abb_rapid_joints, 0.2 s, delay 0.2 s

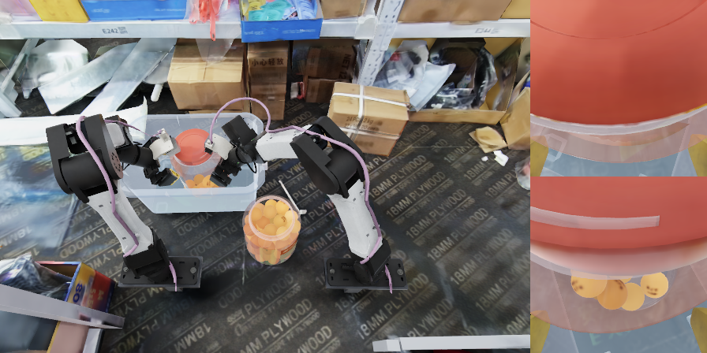R joints 46 126 78 -7 -17 -19, 330 136 174, 19 60 -77, 94 -33 -3, 94. L joints 22 107 56 -35 38 86, 329 293 182, 28 -54 -79, -90 -43 -3, 93. Camera -197 -12 1011, 50 1 -86, 1 -100 0
T_ROB_R: MoveAbsJ [45.7,125.6,78.5,-6.9,-16.9,-18.7], vmax, fine, tool0;
T_ROB_R: g_MoveTo 93.5;
T_ROB_L: MoveAbsJ [21.7,107.1,56.4,-35.1,37.6,85.5], vmax, fine, tool0;
T_ROB_L: g_MoveTo 92.6;

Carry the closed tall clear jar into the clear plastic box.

T_ROB_R: MoveAbsJ [47.0,127.3,76.9,2.2,-17.1,-18.3], vmax, fine, tool0;
T_ROB_R: g_MoveTo 94.1;
T_ROB_L: MoveAbsJ [21.9,109.8,54.1,-32.9,39.1,86.4], vmax, fine, tool0;
T_ROB_L: g_MoveTo 92.9;
